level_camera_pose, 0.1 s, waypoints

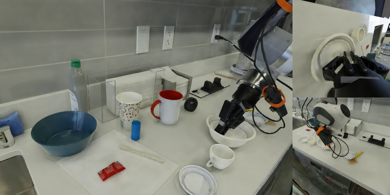R 264 349 499, -54 77 -34, -66 -64 -39, 24. Camera 396, 3 44 90, 100 -6 0
R566587375446577466434436461024

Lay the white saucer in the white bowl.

R567581375449580469431440459024
